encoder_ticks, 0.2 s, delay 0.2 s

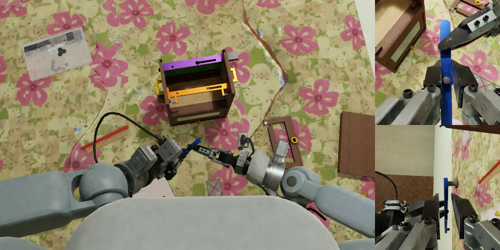R joints -61 34 -32 98 104 -7 -33, 283 -11 265, 37 91 -15, 8 -20 -98, 16. L joints 37 -30 52 -130 -56 28 -26, 269 10 267, 38 -55 -75, -78 -62 6, 11. Camera 97 6 1200, 26 0 -97, -2 -100 0
1354,2435,1683,3168,3227,1971,1673,16,2468,1709,2640,566,1410,2366,1751,11

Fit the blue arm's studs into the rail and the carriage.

1339,2395,1685,3176,3231,1976,1641,17,2452,1676,2607,573,1339,2413,1702,0
